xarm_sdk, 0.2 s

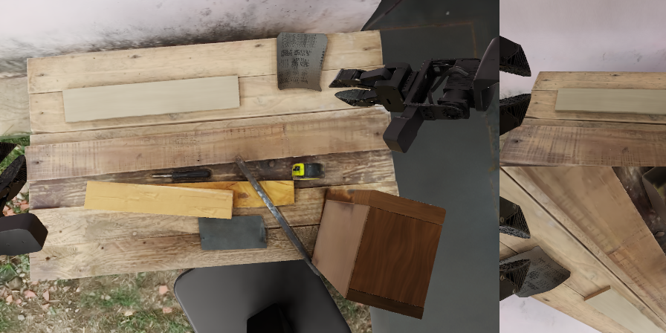R 408 -489 60, 51 41 -75, 70 30 64, 28. L 566 114 207, 64 -29 -71, -65 29 -70, 24. Camera 305 -210 758, 7 -4 -100, -50 -87 0
right.set_servo_cartesian([407.8, -489.0, 59.5, 139.6, -7.8, 119.9])
right.set_gripper_position(253)
left.set_servo_cartesian([565.9, 113.8, 207.1, -135.2, -0.2, -114.2])
left.set_gripper_position(212)

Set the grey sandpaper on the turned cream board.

right.set_servo_cartesian([407.9, -489.0, 59.7, 139.6, -7.8, 119.9])
right.set_gripper_position(248)
left.set_servo_cartesian([566.7, 115.6, 205.4, -135.4, -0.1, -114.0])
left.set_gripper_position(213)
